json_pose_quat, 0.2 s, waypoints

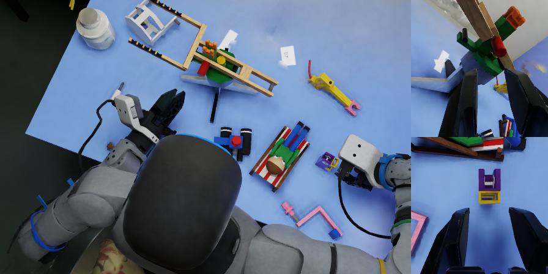R 226 -240 72, 7 50 -86, 99 -16 -1, 37. L 221 118 154, 97 -25 -6, -13 -70 70, 24. Camera -14 -32 1008, 20 8 -98, 36 -93 0
{"right": {"position": [0.226, -0.240, 0.072], "rotation": [0.174, -0.737, -0.623, -0.195], "gripper": 0.037}, "left": {"position": [0.221, 0.118, 0.154], "rotation": [0.335, 0.705, 0.188, 0.596], "gripper": 0.024}}

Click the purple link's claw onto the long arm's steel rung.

{"right": {"position": [0.226, -0.233, 0.049], "rotation": [0.171, -0.739, -0.623, -0.192]}, "left": {"gripper": 0.023}}
